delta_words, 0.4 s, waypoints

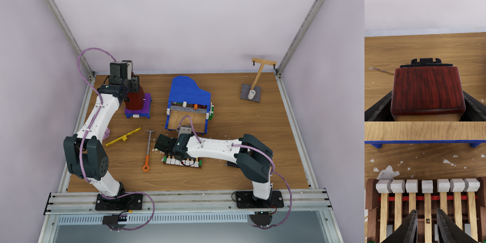R 1 884 376, 6 85 52, 99 1 -13, 18. L -244 725 626, -2 64 77, 100 3 1, 56. Camera 968, -1 87 50, 100 1 0

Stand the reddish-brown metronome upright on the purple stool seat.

R right 0 tipaway 0 close 1 L right 4 down 13 near 1 tipaway 4 cw 2 tipright 2 close 40
